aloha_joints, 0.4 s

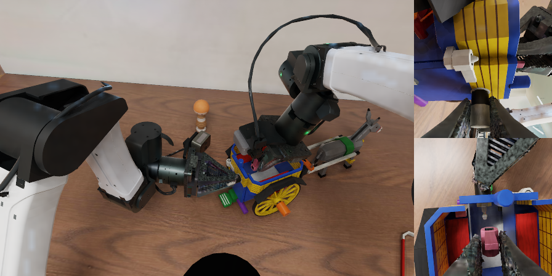R joints 16 112 91 -67 -23 -104, 344 -88 131, -7 38 -92, 87 47 13, 15. L joints -17 126 43 75 72 -76, 316 -24 104, -2 -100 -5, -12 -5 99, 15. Camera -25 2 567, 70 4 -71, 9 -100 3
[-0.304, 2.196, 0.749, 1.310, 1.255, -1.320, 0.16, 0.273, 1.951, 1.587, -1.173, -0.406, -1.820, 0.16]

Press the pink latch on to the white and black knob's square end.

[-0.304, 2.196, 0.749, 1.310, 1.255, -1.320, 0.10, 0.280, 1.950, 1.540, -1.122, -0.405, -1.814, 0.13]
